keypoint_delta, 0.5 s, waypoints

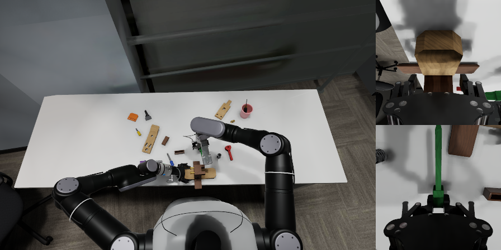R 44 1100 385, -1 100 -1, -98 -1 -19, 14. L -22 1111 245, 71 70 4, -6 0 100, 62. Camera 1159, -2 90 43, 100 2 0

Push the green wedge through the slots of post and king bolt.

R478508500487500495513500505 L501501500499499504500499495
